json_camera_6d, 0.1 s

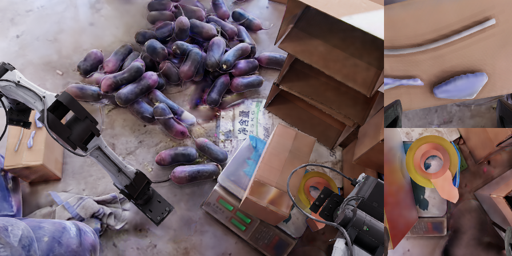R 369 211 843, 24 10 97, 80 54 -26, 98. L -528 -41 1100, -14 38 91, 10 -91 40, 82. Camera 1213, 0 -42 -91
{"right": {"position": [0.369, 0.211, 0.843], "rotation": [0.551, -0.833, -0.047, 0.799, 0.543, -0.257], "gripper": 0.098}, "left": {"position": [-0.528, -0.041, 1.100], "rotation": [-0.985, -0.145, -0.088, 0.099, -0.912, 0.397], "gripper": 0.082}}

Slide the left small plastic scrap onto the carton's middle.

{"right": {"position": [0.369, 0.211, 0.843], "rotation": [0.550, -0.834, -0.046, 0.800, 0.542, -0.257], "gripper": 0.098}, "left": {"position": [-0.522, -0.043, 1.125], "rotation": [-0.947, 0.215, -0.238, -0.298, -0.864, 0.406], "gripper": 0.088}}
